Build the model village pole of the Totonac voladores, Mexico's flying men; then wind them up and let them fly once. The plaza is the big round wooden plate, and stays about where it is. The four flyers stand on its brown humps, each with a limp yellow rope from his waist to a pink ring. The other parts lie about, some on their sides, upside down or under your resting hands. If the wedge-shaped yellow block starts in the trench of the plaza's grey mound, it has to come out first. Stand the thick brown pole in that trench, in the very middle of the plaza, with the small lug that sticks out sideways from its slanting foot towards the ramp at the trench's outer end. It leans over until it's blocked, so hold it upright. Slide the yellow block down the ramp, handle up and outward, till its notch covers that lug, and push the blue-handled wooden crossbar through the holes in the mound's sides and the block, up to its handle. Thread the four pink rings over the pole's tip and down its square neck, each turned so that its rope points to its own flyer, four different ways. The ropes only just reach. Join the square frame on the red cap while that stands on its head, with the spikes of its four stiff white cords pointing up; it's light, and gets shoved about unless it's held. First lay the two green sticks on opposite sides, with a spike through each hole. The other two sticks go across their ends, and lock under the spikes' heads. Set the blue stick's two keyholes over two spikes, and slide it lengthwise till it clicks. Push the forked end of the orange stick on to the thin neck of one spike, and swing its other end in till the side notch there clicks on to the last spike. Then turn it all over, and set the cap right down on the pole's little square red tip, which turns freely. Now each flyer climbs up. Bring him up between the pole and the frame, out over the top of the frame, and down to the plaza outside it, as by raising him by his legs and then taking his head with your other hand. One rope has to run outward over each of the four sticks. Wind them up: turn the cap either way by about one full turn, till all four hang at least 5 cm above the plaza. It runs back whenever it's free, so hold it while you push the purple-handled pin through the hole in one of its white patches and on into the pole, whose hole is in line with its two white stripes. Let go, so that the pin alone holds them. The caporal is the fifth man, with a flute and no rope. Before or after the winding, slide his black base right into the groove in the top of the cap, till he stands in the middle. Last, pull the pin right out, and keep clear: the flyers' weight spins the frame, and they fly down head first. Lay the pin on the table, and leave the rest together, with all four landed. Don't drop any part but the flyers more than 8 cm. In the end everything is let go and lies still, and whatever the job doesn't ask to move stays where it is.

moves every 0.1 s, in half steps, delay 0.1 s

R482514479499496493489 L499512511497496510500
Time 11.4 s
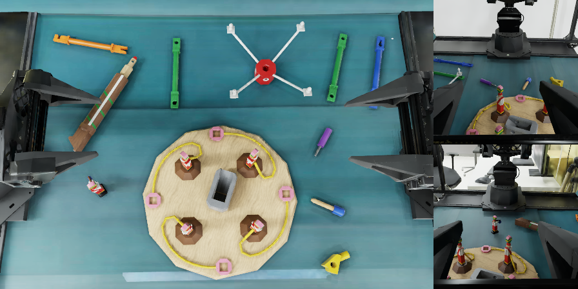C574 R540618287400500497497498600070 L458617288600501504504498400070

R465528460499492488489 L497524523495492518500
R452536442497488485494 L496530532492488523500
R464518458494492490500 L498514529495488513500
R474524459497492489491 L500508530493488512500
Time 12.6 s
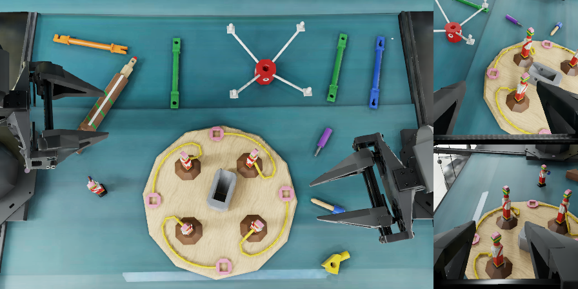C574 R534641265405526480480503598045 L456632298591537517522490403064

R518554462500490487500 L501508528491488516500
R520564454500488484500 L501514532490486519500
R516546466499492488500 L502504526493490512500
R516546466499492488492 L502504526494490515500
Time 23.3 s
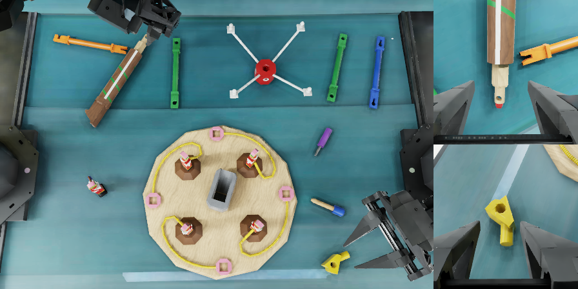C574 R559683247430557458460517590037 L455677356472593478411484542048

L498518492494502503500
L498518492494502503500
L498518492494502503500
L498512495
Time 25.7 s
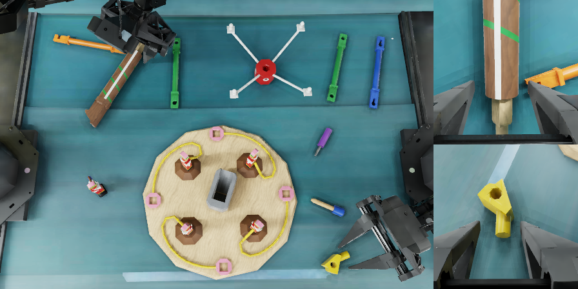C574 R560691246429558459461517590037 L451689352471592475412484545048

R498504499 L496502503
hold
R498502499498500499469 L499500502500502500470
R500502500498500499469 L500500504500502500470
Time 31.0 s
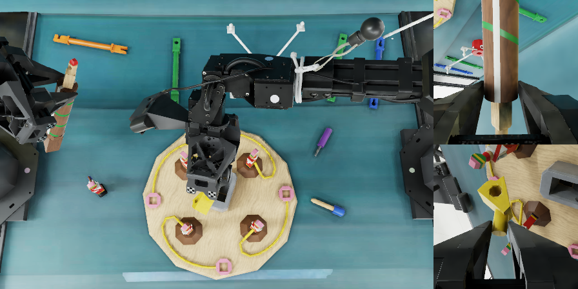C574 R498656271498582443525556579014 L440634307550579537444497583029

R515496535488492484490 L537492452506526489490
R512494541489494487490 L538492446506526489490
R513494539487492486490 L543488441506524489490
R513496539485492485490 L547486434506528489490
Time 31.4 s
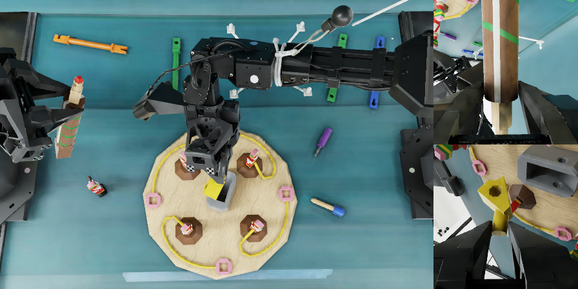C574 R502660278512577437531557576014 L445631299561573531456498590029

R513496539485492485490 L549482431504528488490
R512494541484490487490 L554474429503526486490
R515496540484490487490 L556470426503528486490
R510488528488492493490 L543478441503522490490
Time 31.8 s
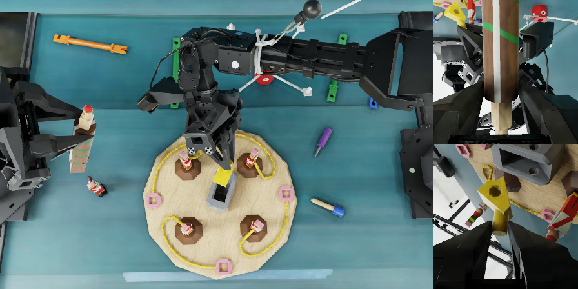C574 R505664285525568432537558572014 L452627289570568522471499596029

R508492527489494494490 L544480444501520489490
R509496530488492493490 L550476436502522488490
R511504533484490491490 L557472424503526486490
R506494526488492496490 L541480440501520489490
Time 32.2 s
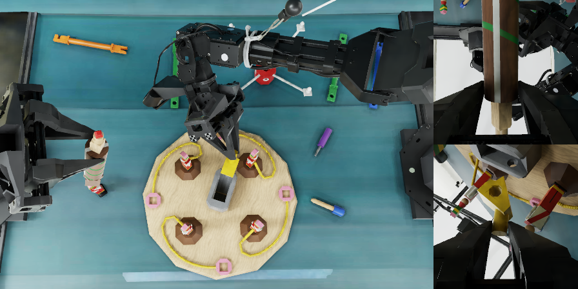C574 R508667291534560428541559569014 L458623280577563514482499598029

R503498515494496503490 L556490460502516483490
R497504505496498507490 L575498470506514476490
R496508503498496508490 L580502475506514476490
R497500501499496506490 L581514489504514480490
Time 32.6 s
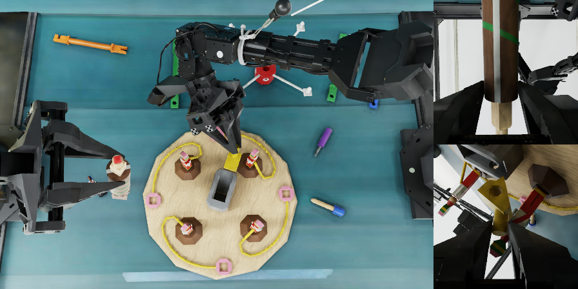C574 R509671294537556426542561567014 L468620273584553508492499600029

R497488501499498506490 L584526500503514481490
R498480499499498506490 L587530508503512481490
R498478499499498506490 L560528503502510488490
R498478499499498506490 L560530498501516494490
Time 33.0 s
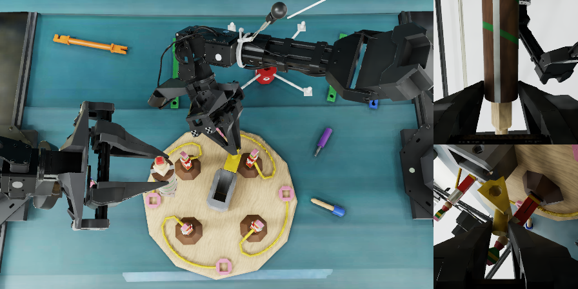C574 R509673294537556426542561567014 L482622274591541503497498600029

R498478499499498506490 L569532499498520495490
R498478499499498506490 L580528504494520494490
R498480499499498506490 L563514502494516494490
R497482501 L549518497493514496490
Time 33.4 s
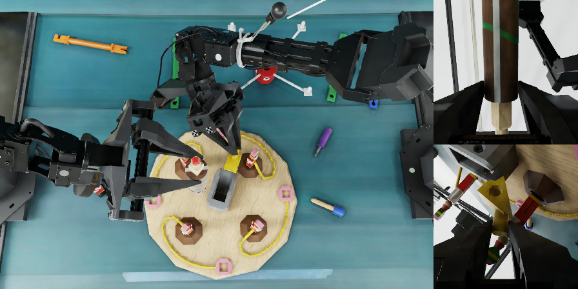C574 R509673294537556426541561567014 L492627275592538495507498600029

R497486501 L540524494493514496490
R499490502 L534528496495514497490
R499494502 L530522496495510497490
L522514496494508499490
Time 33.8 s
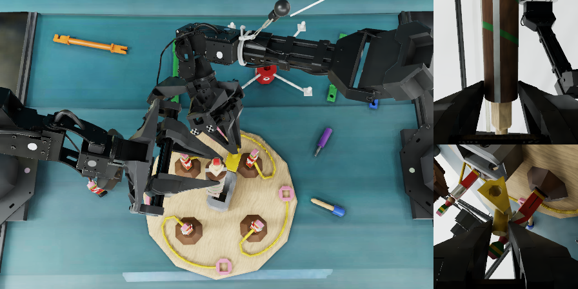C574 R509671294537557426540562567014 L498631276592537488513499599029

L515514492494506499490
L510514494
L507516495
L505516496
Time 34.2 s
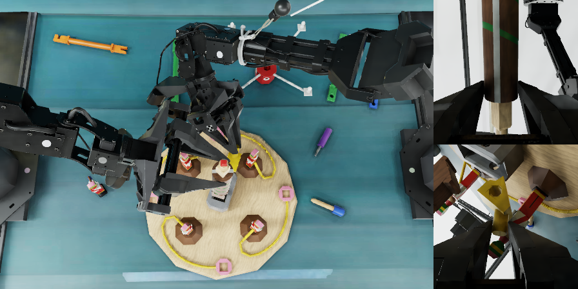C574 R509671294537557426540562567014 L500633276592536485516500599029

L503520495
L500524496
L500522496497500501490
L500518496498498499490
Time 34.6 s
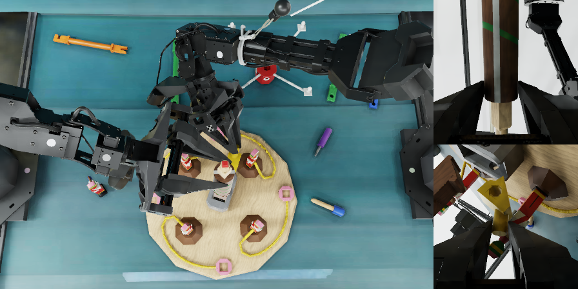C574 R509671294537557426540562567014 L501635276592536485516500599029

L499514493
L500512491494500499490
L499512488
L499512488
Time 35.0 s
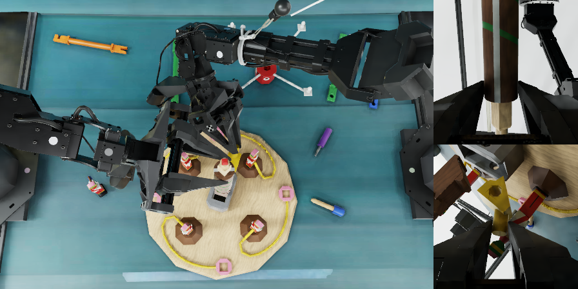C574 R509671294537557426540562567014 L501636277593535487514499599029

L499508490
L499504493
L500500496
hold
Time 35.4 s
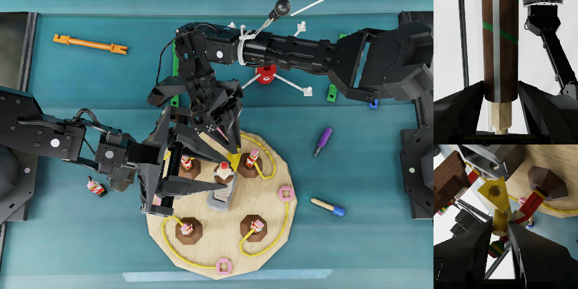C574 R509671294537557426540562567014 L501637275593535485515500599029

hold
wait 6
L504502502
L508504502501502503490
L506502501
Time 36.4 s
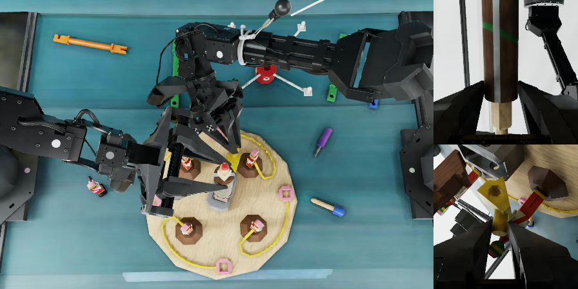C574 R509671294537557426540562567014 L501637275592535485516501599029

L507494504
L505500507
L501506507499498502490
L501504507
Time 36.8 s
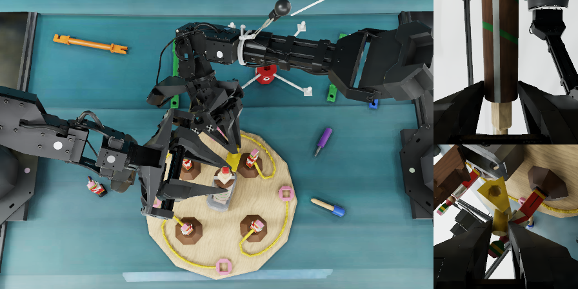C574 R509671294537557426540562567014 L501638274592536483518500598029

L501504507
L501504507
L501502510
L501504507
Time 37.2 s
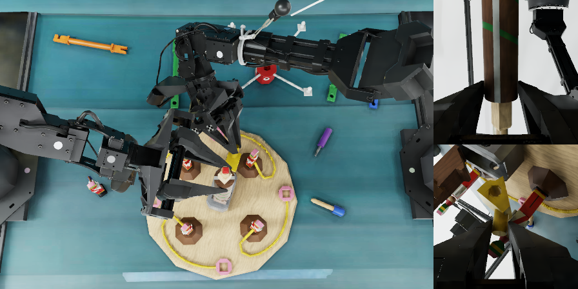C574 R509671294537557426540562567014 L501638274592536483518501598029

L501502507
L501502507
L500502504
L500500504
L500502504
L503502504
L501502503
L503486504502498496490
L503472506504498493490
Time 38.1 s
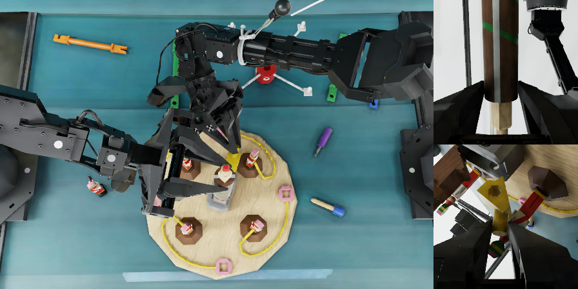C574 R509671294537557426540562567014 L501638275592536484517502599029

L503476504503500495490
L502476501
L503478495499502493490
L503484495500502496490
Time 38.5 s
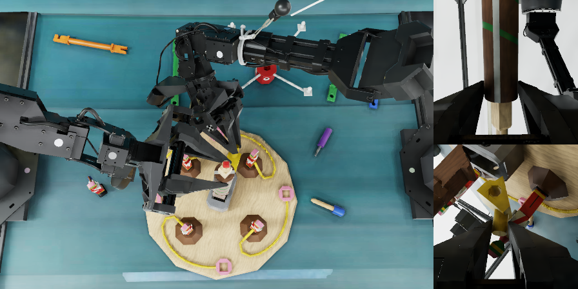C574 R509671294537557426540562567014 L501639277592537486515500599029

L501490494
L501494494499502497490
L501502494498502499490
L499500493
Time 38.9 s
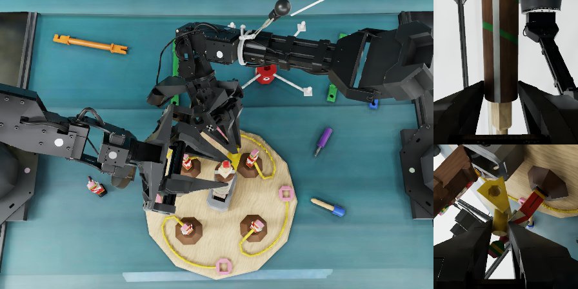C574 R509671294537557426540562567014 L501639277592537486515499599029

L499498493
L499496493
L498498495
L499496493
L498496495
L498496495
L498494495
L500496496
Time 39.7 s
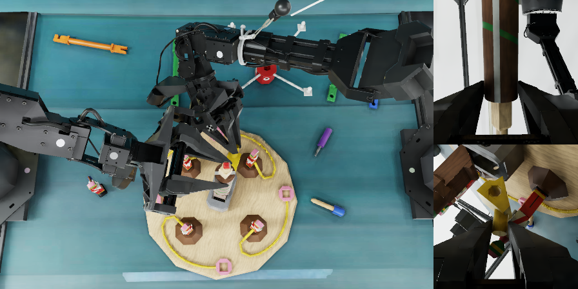C574 R509671294537557426540562567014 L501639276592538485516499599029

L500494496
L500494496
L499494497
L500488496
L502478496497500496490
L502468496499500493490
L502464496499500493490
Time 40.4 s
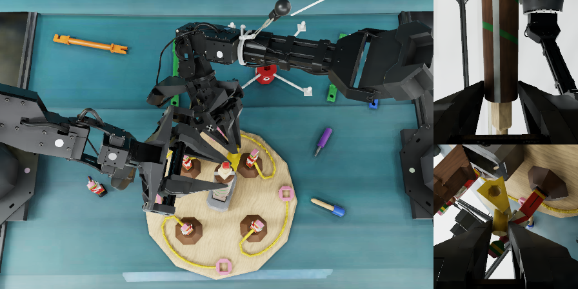C574 R509671294537557426540562567014 L501639276592537485516501599029

L503470495499500493490
L505476496
L505486496501502498490
L505494496
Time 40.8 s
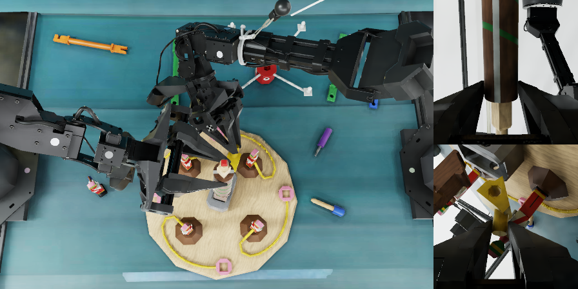C574 R509671294537557426540562567014 L500637276592536485515502599029

L504498497503502499490
L505504498502500501490
L503510499
L503510499
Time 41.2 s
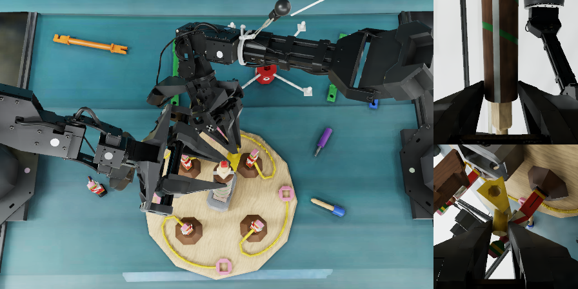C574 R509671294537557426540562567014 L501637276592536485516501599029

L504508497
L502508496
L502508496
L502508496
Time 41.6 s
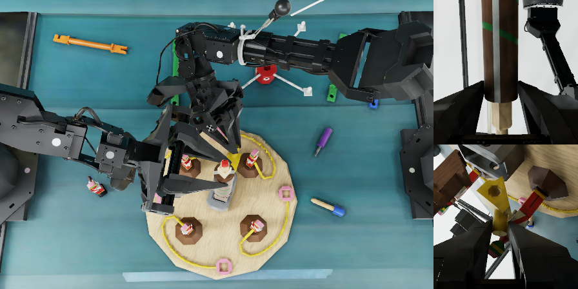C574 R509671294537557426540562567014 L501637276592535485515502599029

L500506496
L500506496
hold
hold
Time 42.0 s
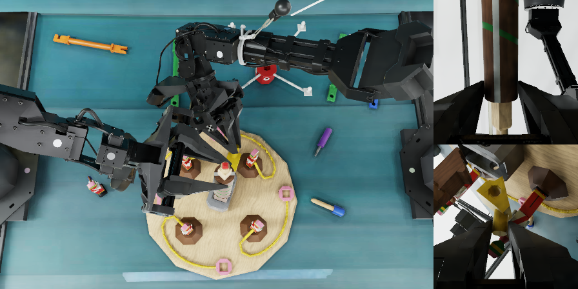C574 R509671294537557426540562567014 L501638276592536485516501599029

hold
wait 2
L504496502
L506492501502502501490
L506492501
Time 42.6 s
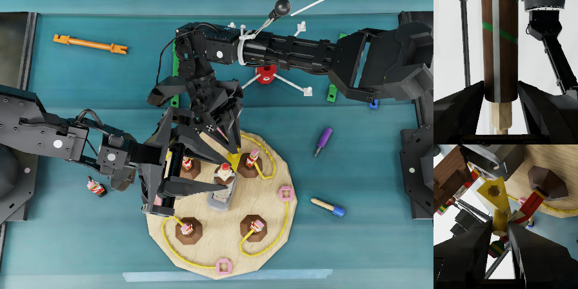C574 R509671294537557426540562567014 L501638275592537484516501599029

L507492504
L504496505
L500502504500498500490
L500502504
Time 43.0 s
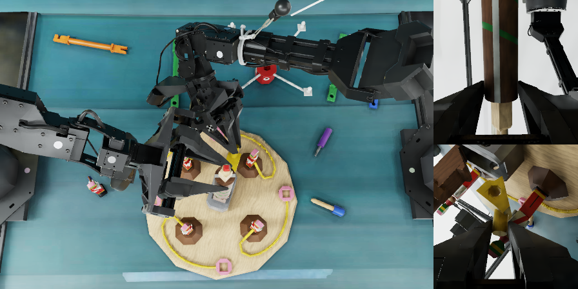C574 R509671294537557426540562567014 L501638275591537484517500599029

L500504504
hold
L498504504
hold
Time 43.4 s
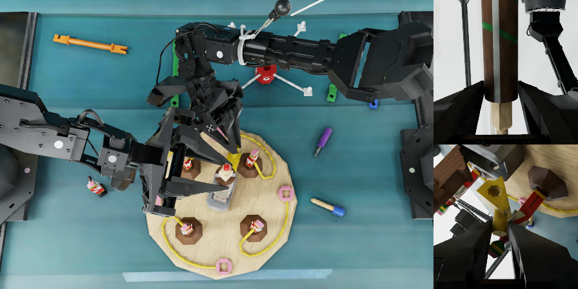C574 R509671294537557426540562567014 L501638275591537484517500599029

L498502504
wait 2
L499506502
L499512502
L497516501
L497520501
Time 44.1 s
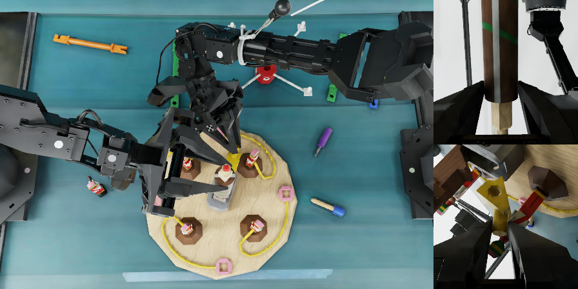C574 R509671294537557426540562567014 L501638275592537484517500599029

L497522501
L498528499
L497524496
L497518494
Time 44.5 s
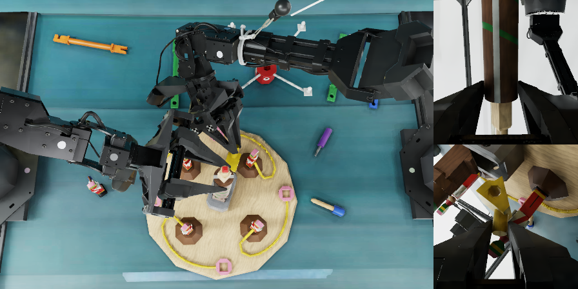C574 R509671294537557426540562567014 L501641275592537485517500599029

L498518492
L499518490
L499516490
L499516490
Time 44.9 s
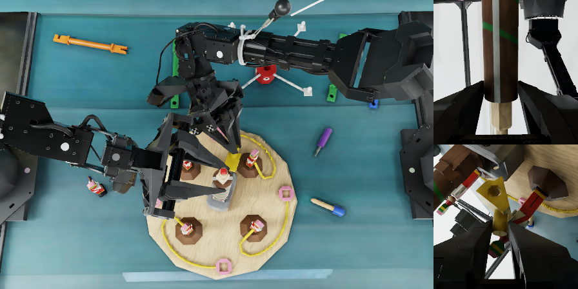C574 R509671294537557426540562567014 L500644275592537485516500599029

L499518490
L500518491
L500518491
L499518493
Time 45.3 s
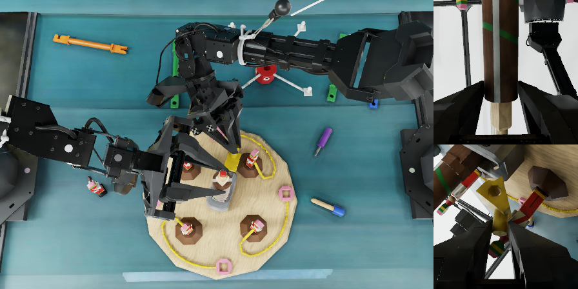C574 R509671294537557426540562567014 L500647275592537485516499599029

L499516493
L499520497
L500524500
L498524499
